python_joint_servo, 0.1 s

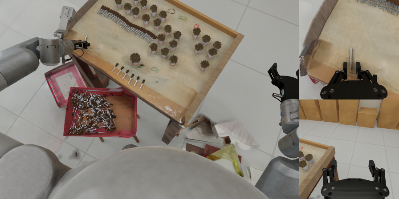R joints 11 11 0 -116 9 53 7, 568 -231 199, 95 15 -27, 16 -99 1, 69. L joints -85 88 111 -96 -106 21 23, 462 527 22, 62 17 -76, 27 -96 0, 19. Camera 114 41 791, 29 13 -95, 42 -91 0
right.servo_j([0.199, 0.196, 0.003, -2.025, 0.162, 0.919, 0.128])
right.gripper.move(0.069)
left.servo_j([-1.481, 1.529, 1.938, -1.671, -1.851, 0.362, 0.405])
left.gripper.move(0.019)

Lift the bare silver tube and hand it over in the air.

left.servo_j([-1.471, 1.516, 1.947, -1.657, -1.851, 0.346, 0.396])
